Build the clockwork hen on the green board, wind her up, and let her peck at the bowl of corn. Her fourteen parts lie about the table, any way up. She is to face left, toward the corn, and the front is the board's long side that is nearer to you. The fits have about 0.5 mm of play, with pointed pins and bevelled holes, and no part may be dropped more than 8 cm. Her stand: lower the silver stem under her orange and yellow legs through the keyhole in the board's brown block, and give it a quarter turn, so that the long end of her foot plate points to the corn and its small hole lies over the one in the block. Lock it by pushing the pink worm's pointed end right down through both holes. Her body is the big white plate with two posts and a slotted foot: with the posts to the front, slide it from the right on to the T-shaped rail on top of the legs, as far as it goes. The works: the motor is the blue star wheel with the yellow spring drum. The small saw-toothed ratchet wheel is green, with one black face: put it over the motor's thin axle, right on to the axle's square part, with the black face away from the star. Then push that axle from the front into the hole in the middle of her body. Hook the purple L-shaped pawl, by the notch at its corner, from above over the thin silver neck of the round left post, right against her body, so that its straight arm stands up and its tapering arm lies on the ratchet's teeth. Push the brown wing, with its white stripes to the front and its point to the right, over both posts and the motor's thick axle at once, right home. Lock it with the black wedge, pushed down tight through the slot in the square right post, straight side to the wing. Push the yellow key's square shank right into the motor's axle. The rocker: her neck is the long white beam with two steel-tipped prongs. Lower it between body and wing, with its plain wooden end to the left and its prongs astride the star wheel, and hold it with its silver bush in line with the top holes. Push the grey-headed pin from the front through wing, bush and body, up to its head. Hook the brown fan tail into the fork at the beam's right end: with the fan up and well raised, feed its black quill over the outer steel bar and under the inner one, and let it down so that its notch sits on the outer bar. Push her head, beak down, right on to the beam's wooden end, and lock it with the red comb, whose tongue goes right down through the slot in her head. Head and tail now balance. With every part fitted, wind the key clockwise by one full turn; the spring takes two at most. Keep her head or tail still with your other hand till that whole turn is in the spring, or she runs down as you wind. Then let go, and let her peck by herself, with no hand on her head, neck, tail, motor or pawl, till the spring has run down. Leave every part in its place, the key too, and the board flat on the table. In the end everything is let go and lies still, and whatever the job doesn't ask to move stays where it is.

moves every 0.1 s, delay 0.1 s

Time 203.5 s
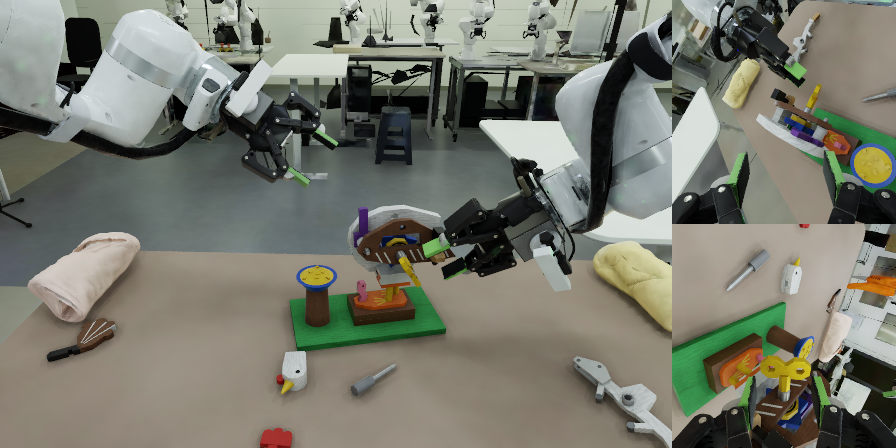C527 R539595400420559504442423473048e601504288 L496563424583553481447563443070e415513319

R529503480517475486493
R529502481516474487500
R529503481515473488500
R529504482514472488500
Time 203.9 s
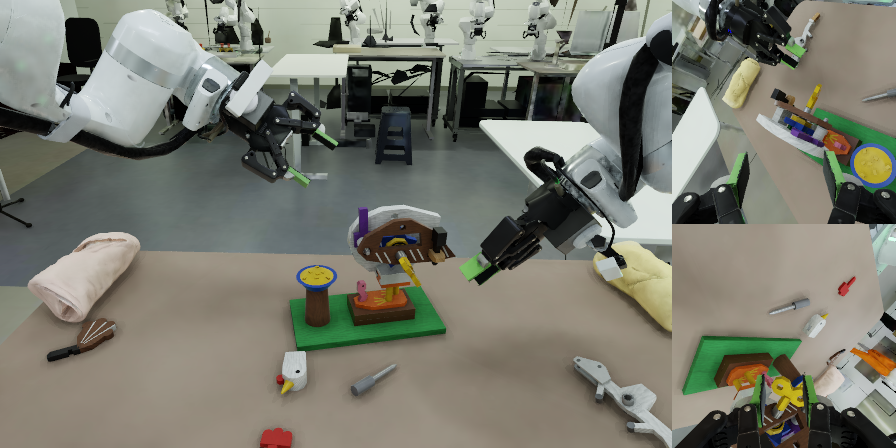C527 R551596392433574494447447434037e602503283 L496563424583553481447563443070e415513319

R528505481513471489500
R529504482511471490500
R529506482509470491500
R529506482509469492500
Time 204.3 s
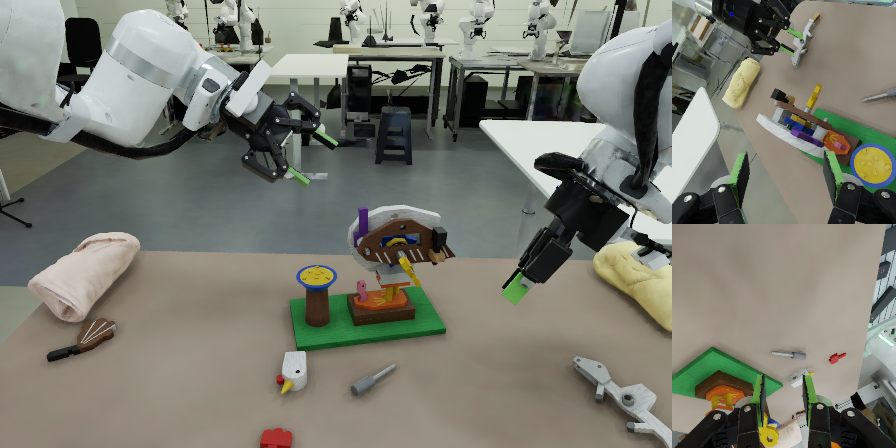C527 R563598384451586483476468408037e602503280 L496563424583553481447563443070e415513319

R528507482507468493500
R529508482506468493500
R528510483504467493500
R528510483503467494500
